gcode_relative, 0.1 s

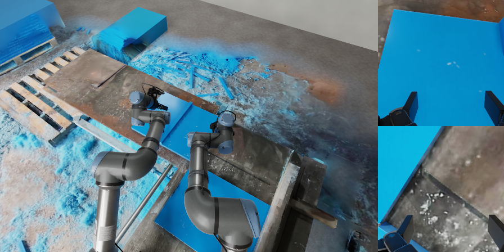R 716 146 69, -8 9 -99, 60 -79 -12, 87. L 817 606 83, 57 -7 -82, 8 -99 14, 79. Camera 111 -58 1216, 49 31 -82, 53 -85 0

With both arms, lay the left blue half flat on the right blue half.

T1 G91 G1 X9.3 Y18.6 Z-0.3 A0.9 B0.5 C4.1 S87.1
T2 G91 G1 X-1.2 Y17.0 Z-2.6 A-1.0 B-0.1 C0.4 S84.0
